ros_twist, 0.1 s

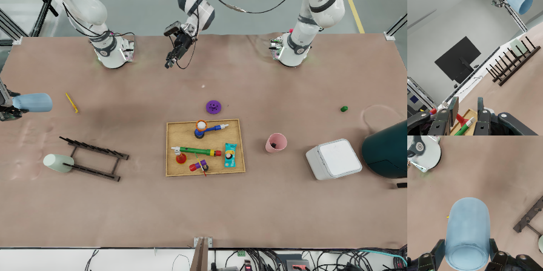R 472 -673 309, -41 -4 -91, 82 42 -38, 60. L 208 -150 201, 90 -43 -4, -34 -67 -66, 27. Camera 829 28 933, -34 -2 -94, 0 100 -2

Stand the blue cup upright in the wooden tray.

right_twist: {linear: {x: -0.058, y: 0.116, z: -0.001}, angular: {x: 0.28, y: 0.19, z: 0.11}}
right_gripper: {position: 0.019}
left_twist: {linear: {x: 0.000, y: -0.025, z: 0.006}, angular: {x: 0.02, y: -0.06, z: 0.01}}
left_gripper: {position: 0.026}
